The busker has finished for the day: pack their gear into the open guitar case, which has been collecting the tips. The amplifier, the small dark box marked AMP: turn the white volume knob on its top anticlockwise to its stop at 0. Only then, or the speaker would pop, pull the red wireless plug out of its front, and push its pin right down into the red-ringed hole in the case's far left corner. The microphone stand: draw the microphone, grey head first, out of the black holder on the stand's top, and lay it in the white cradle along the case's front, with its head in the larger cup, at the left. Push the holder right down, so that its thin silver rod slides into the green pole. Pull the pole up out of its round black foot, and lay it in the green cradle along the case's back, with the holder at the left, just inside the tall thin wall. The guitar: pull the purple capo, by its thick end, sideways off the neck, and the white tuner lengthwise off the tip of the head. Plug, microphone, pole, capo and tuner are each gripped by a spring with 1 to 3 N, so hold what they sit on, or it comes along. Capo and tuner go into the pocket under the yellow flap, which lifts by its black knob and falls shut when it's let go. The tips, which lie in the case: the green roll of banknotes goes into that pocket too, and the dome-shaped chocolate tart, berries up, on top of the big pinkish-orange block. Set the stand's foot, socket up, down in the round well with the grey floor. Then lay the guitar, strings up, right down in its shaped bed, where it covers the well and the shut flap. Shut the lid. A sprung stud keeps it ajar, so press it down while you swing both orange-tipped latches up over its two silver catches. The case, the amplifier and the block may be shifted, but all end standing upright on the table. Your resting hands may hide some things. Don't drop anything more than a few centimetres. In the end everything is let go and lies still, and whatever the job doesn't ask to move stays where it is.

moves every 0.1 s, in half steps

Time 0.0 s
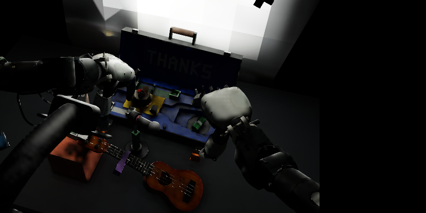C551 R525689385426565518490463593095 L474692401511597476546516587098

R496506500502484506460 L516490509490508506500
R489508498504468511460 L530482516477516513500
R497512503508464510462 L551470521470516512500
R500510506511464511479 L558468518469518510500
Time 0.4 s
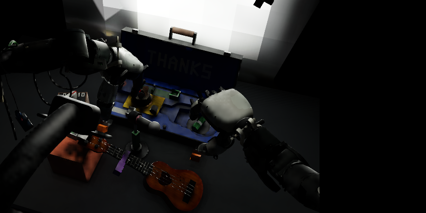C551 R523690384420560505477462589058 L476690405499594466552530580098

R496510506511462513490 L560476517468518510460
R493510505509462513500 L558486518468518512460
R491510505509462513500 L548514514469518514460
R491510505509466512500 L537532503471516513476
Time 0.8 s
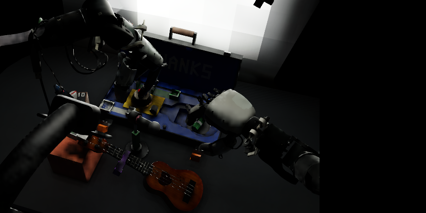C551 R522693384416553485457454577048 L485689410484584448559551563053

R492506507505478509500 L524530495478510511489
R491504505505480509500 L513528489484506508500
R492504501505478509500 L507526484488506507500
R492504501505480507500 L502524484490506506500
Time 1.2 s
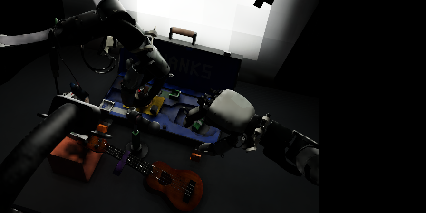C551 R521694384417550474448450569048 L487694409477577441559559555047

R493504503502484506500 L501522485491506505500
R493500503502488506500 L502516489493504503500
R490502502505478509500 L501508491
R487506499507466512500 L502502493
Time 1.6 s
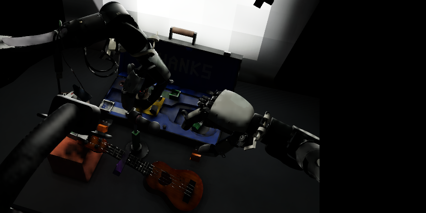C551 R521695383419547467443448564048 L487697408474575439560562551047

R485508501508462516500 L502500495
R485508506508460516500 L502500495
R488504507508476510500 L502500493
R488500509506492504500 L500500496
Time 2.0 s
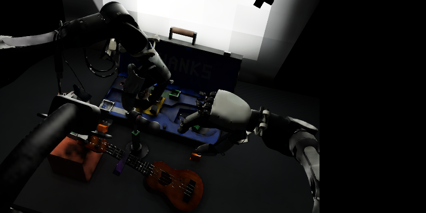C551 R519698383424543451435441548048 L487697408474575439560562551047

R494496502
R496494500
R496494500
R496494500
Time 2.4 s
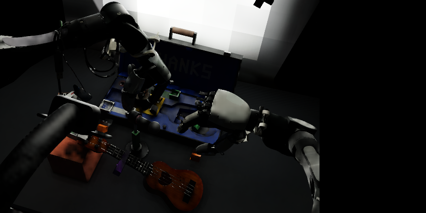C551 R519697384424543451435440547048 L487697408474575439560562551047

R497496499
hold
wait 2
L498510490
L495518482502498499500
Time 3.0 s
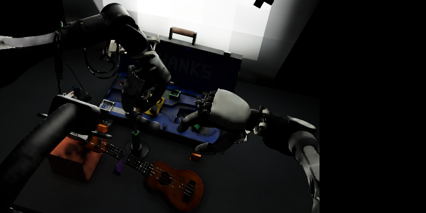C551 R519697383424543451435440547048 L487697406474574438559563551047

L494516485
L492514490
L493512494
L493512492
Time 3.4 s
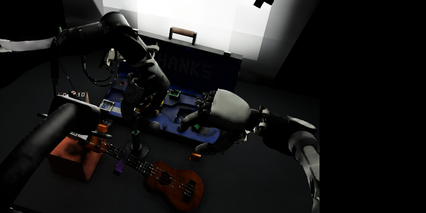C551 R519697383424543451435440547048 L486700403474574438559563551047

L495510491
L496508495
L497504499502500499469
L499502503502500499469
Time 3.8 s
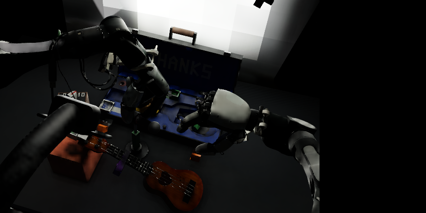C551 R519697383424543451435440547048 L486701402474574438559563551038

L499500503502500499479
L499500503500500500489
L499500503500500500489
L499500503500498500489
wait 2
L500500500500516500490
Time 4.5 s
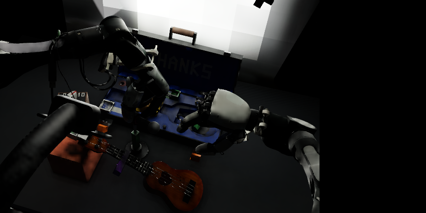C551 R519697383424543451435440547048 L486701402474575439559563551029

L499500498500532500490
L501498497498536501490
L505498496498536501490
L505498496498536501490
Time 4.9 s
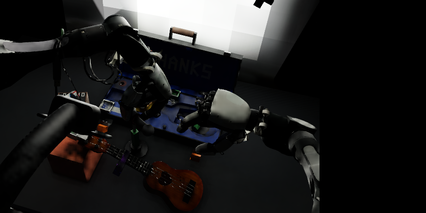C551 R519697383424543451435440547048 L485702403460575447570562535029

L505498496497536499490
L505498496497536499490
L504498494498536501490
L506496493498536501490
